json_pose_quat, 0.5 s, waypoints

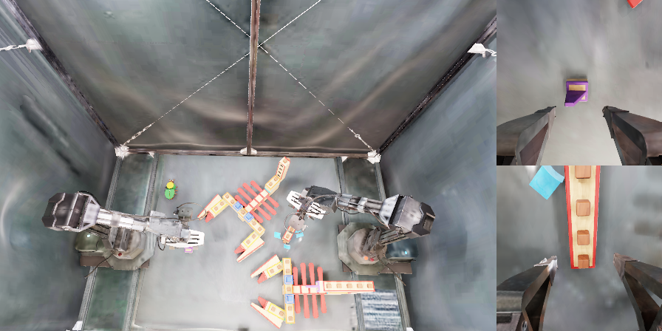R 138 -221 59, 0 1 -100, 52 85 1, 57. L -15 233 68, -1 -2 -100, 0 -100 2, 53. Camera -220 17 1235, 43 -1 -90, 2 -100 2
{"right": {"position": [0.138, -0.221, 0.059], "rotation": [0.000, 0.271, 0.963, 0.004], "gripper": 0.057}, "left": {"position": [-0.015, 0.233, 0.068], "rotation": [0.008, 1.000, 0.001, -0.006], "gripper": 0.053}}

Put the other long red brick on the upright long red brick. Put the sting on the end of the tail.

{"right": {"position": [0.134, -0.224, 0.018], "rotation": [0.001, 0.262, 0.965, -0.002], "gripper": 0.058}, "left": {"position": [-0.014, 0.240, 0.014], "rotation": [-0.010, 1.000, 0.007, -0.006], "gripper": 0.054}}
